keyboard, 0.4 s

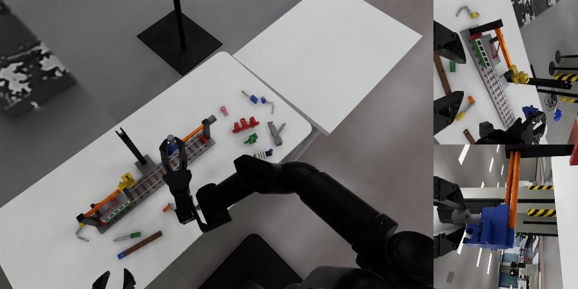R -155 836 364, -22 -4 97, -98 1 -22, 21. L -265 783 -43, -11 56 82, 99 -1 13, 38. Camera 1053, 0 92 39, 100 0 0

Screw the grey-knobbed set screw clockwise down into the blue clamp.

R> e4 x21
